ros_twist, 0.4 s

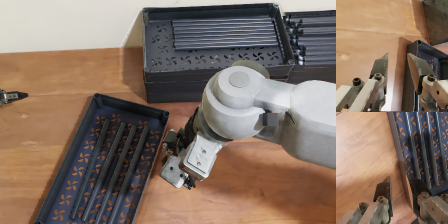R 411 -28 142, 9 30 -95, 42 85 31, 23. L 590 303 130, 52 -55 -66, -14 -81 57, 26. Camera 109 -17 880, 50 -1 -86, -2 -100 0

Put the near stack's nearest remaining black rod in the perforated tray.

finished: true
